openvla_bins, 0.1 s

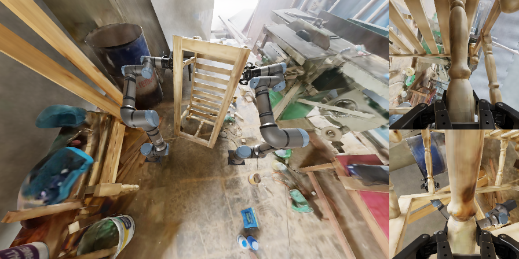R 316 -402 850, -96 9 27, 24 79 57, 44. L -103 -546 925, 99 0 17, 12 -72 -68, 43. Camera 1390, -1 -49 -87

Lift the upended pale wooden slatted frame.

130 124 129 127 128 129 101 130 124 130 127 127 129 87
